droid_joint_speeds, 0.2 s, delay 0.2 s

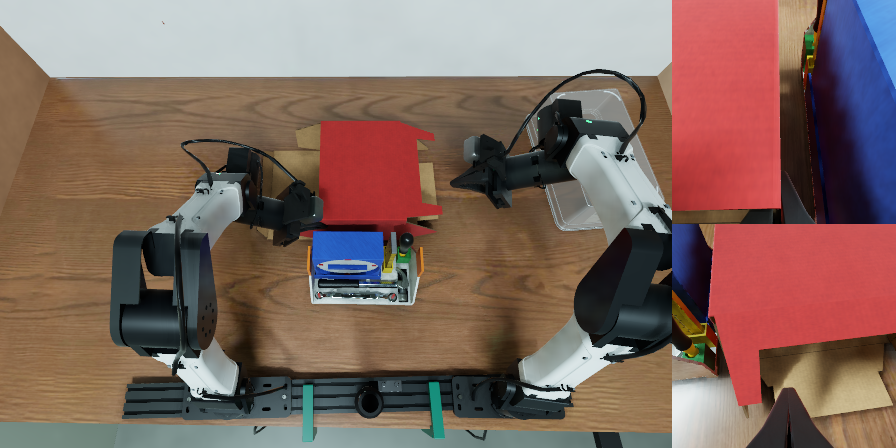R joints -6 110 86 -65 -53 -88, 372 -162 167, 12 80 -59, 99 -15 0, 0. L joints -4 107 63 -42 58 87, 318 94 99, 0 -85 -53, -100 1 -2, 2. Camera 32 53 820, 37 2 -93, 0 -100 -2

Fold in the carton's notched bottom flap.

[0.00, 0.00, 0.00, 0.00, 0.00, 0.01, 1.00, 0.00, 0.00, 0.01, -0.03, -0.01, 0.00, 1.00]
